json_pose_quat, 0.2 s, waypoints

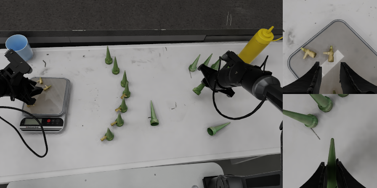R 352 -316 85, 45 3 -89, -59 -74 -32, 12. L 348 270 84, 38 -40 -83, -73 -69 -1, 25. Camera 2 5 718, 44 -11 -89, -8 -99 9
{"right": {"position": [0.352, -0.316, 0.085], "rotation": [0.097, -0.910, 0.345, -0.208], "gripper": 0.012}, "left": {"position": [0.348, 0.270, 0.084], "rotation": [0.112, 0.879, -0.379, 0.267], "gripper": 0.025}}

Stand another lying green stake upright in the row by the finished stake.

{"right": {"position": [0.376, -0.310, 0.099], "rotation": [0.083, -0.904, 0.265, -0.324], "gripper": 0.000}, "left": {"rotation": [0.113, 0.879, -0.380, 0.266], "gripper": 0.024}}
